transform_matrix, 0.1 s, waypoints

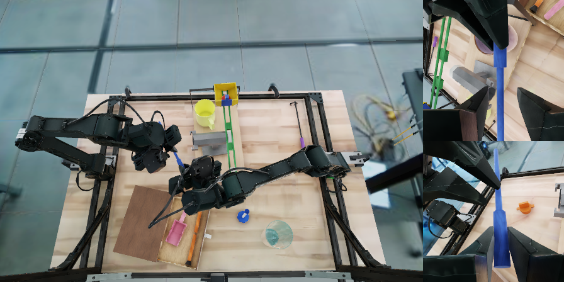R -48 108 243, 65 63 -42, 46 -77 -45, 13. L -2 149 260, 10 -54 -83, -34 77 -54, 30. Camera -304 5 1036, 40 1 -92, -1 -100 -2
right matrix: 0.612 0.455 0.647 -0.048 -0.100 -0.767 0.634 0.108 0.785 -0.453 -0.423 0.243; gripper: 0.013
left matrix: -0.937 -0.337 0.096 -0.002 -0.333 0.771 -0.544 0.149 0.109 -0.541 -0.834 0.260; gripper: 0.030

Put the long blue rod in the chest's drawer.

right matrix: 0.615 0.453 0.646 -0.048 -0.103 -0.766 0.635 0.108 0.782 -0.457 -0.424 0.243; gripper: 0.000
left matrix: -0.938 -0.335 0.095 -0.001 -0.331 0.773 -0.542 0.145 0.108 -0.540 -0.835 0.256
